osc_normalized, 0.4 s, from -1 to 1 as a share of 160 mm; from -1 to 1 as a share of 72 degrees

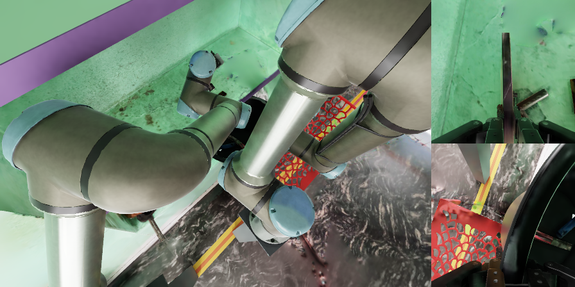R 221 -470 -86, 10 5 -99, 88 47 11, 20. L 600 -359 63, 51 -28 -81, -86 -16 -48, 13. Camera 49 -32 745, 35 -26 -90, -59 -81 0

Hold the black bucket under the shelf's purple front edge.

[0.000, 0.000, 0.000, 0.000, 0.000, 0.000, 0.99, -0.278, -0.023, 0.024, -0.024, 0.144, -0.007, 0.99]
